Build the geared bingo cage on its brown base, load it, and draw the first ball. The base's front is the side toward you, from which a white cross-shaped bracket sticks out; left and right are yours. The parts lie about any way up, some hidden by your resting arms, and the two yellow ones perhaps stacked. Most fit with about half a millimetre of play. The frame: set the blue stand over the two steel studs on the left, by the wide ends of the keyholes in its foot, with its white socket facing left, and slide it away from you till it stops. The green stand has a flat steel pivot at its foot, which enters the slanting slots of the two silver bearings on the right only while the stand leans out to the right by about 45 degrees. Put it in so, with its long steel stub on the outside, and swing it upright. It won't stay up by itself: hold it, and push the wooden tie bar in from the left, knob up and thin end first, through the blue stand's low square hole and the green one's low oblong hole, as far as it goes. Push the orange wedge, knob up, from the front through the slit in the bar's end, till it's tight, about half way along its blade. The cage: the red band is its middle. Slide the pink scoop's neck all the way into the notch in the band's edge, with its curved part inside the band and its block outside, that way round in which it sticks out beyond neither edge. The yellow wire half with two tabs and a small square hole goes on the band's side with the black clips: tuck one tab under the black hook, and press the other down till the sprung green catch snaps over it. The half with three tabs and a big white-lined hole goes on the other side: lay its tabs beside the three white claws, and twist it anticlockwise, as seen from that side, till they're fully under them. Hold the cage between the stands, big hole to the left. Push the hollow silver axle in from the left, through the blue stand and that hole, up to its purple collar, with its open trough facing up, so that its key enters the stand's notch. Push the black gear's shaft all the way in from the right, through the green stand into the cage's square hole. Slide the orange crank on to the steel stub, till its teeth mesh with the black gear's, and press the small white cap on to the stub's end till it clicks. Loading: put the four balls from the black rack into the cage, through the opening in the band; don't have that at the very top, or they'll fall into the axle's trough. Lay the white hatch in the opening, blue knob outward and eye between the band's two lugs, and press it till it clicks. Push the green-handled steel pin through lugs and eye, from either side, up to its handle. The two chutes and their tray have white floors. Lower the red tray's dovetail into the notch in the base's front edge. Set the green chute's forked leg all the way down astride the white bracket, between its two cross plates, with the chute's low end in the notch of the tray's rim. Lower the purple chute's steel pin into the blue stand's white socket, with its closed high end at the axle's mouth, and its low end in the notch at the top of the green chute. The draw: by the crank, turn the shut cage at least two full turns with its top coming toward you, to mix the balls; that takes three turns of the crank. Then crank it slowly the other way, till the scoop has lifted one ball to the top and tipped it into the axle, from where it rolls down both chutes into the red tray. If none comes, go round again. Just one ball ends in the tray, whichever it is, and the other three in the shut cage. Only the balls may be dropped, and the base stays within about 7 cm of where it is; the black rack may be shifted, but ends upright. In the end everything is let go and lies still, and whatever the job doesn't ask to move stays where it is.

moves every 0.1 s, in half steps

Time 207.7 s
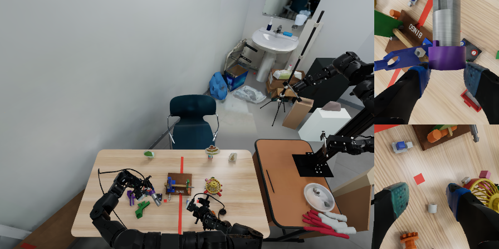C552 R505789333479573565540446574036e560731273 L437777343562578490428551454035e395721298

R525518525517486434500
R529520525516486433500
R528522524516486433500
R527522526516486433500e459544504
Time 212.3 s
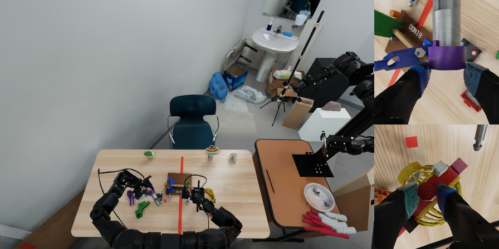C552 R507788340509596526515473595016e543743289 L437777343562578490428551454035e395721298

R444464489477548537490
R428474488479550541490
R419480484480552544490
R411476490490550550490e489508501
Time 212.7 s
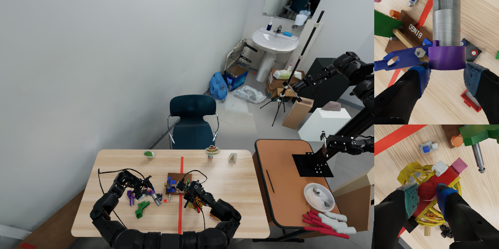C552 R492782338484598513554497584016e542739296 L437777343562578490428551454035e395721298

R415478493498548551490e499508489
R431472514523538547490
R439466530542530546490
R458470540541520535490
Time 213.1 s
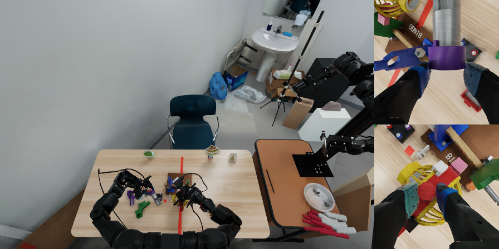C552 R478776343458583537572506569016e543742291 L437777343562578490428551454035e395721298

R472480546532514526490
R488490533518510513490
R497498511505504504490
hold
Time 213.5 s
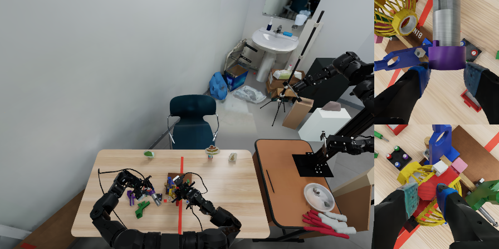C552 R475773348453574548575505566016e542744289 L437777343562578490428551454035e395721298

R499500503
hold
hold
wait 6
R500502504
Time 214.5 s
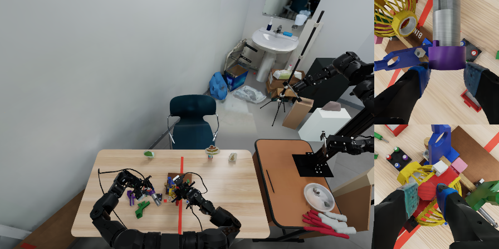C552 R475773348453574548575505566016e542744289 L437777343562578490428551454035e395721298

R497502508497500499490
R498500510
R499498512498502496490
R500498509
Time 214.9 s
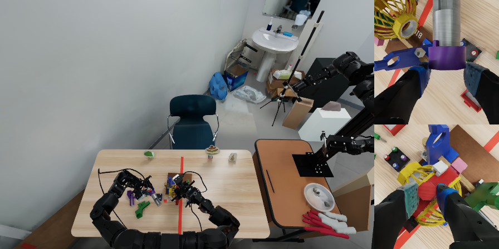C552 R475774350454575547576505565016e540744290 L437777343562578490428551454035e395721298

R498496505
hold
hold
hold
hold
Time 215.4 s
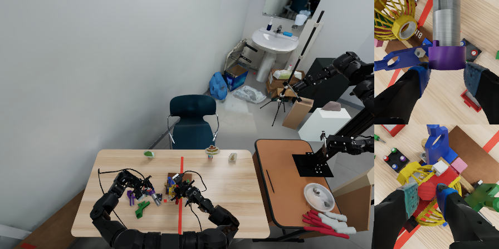C552 R475773350455576547576505565016e540744291 L437777343562578490428551454035e395721298

hold
hold
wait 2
R499498503
R501496506499500503490
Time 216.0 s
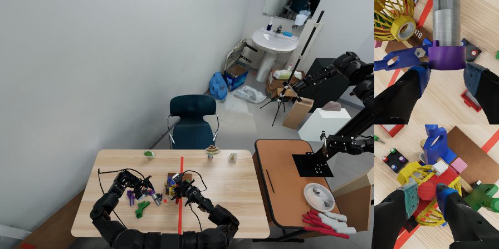C552 R475773351455576547576505565016e540744291 L437777343562578490428551454035e395721298

R499496507
R500498509
R500496509
R500496509
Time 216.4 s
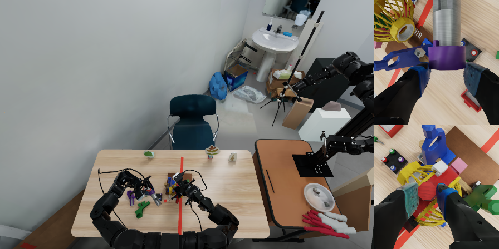C552 R475773352455576547576506565016e540744292 L437777343562578490428551454035e395721298

R498498510
R499496514
R503496514
R507498514
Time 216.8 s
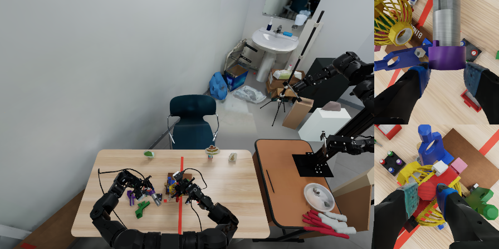C552 R475773354454576547576506565016e539743292 L437777343562578490428551454035e395721298

R507498510
R506498508
R507496510
R505496513
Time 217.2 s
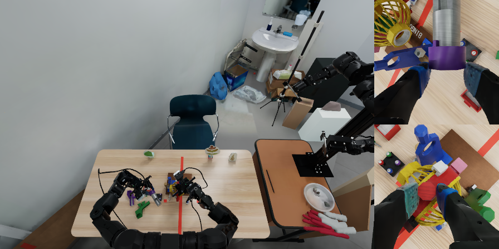C552 R476773355454576546576506565016e539743293 L437777343562578490428551454035e395721298

R502496517
R502498517
R501498515
R502496517
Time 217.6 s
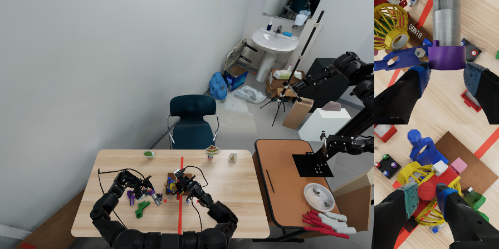C552 R476773357455576546576506565016e539743294 L437777343562578490428551454035e395721298

R500496518
R500496513
R500498513
R499496516
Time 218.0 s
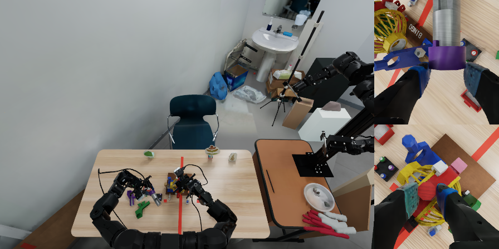C552 R476773360455576546576506565016e538742296 L437777343562578490428551454035e395721298

R500496513
R500496513
R501498515
R500496513
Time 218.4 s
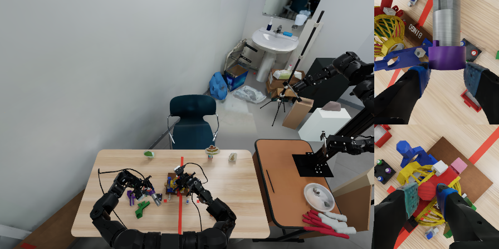C552 R477773362455576547576506565016e537742297 L437777343562578490428551454035e395721298

R500496513
R499496516
R500496513
R500496513
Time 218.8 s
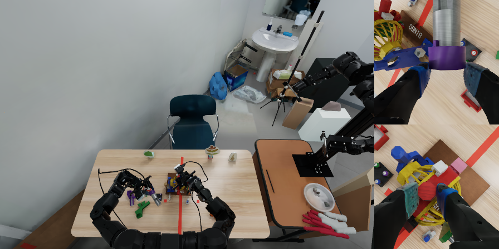C552 R477773364455576547576506565016e536741298 L437777343562578490428551454035e395721298

R499496514
R500496513
R500496509
R499496507
